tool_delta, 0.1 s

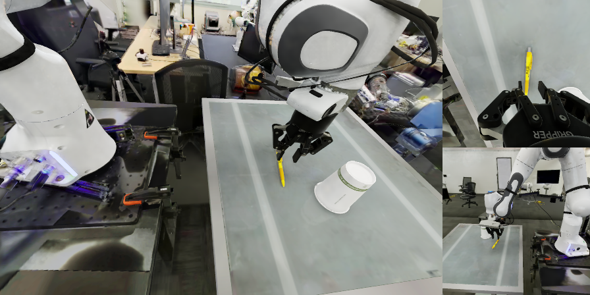R 214 335 305, -1 100 1, 100 1 -10, 41. Camera 390, 8 72 69, 99 -11 0

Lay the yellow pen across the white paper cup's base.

R501499534499499502501
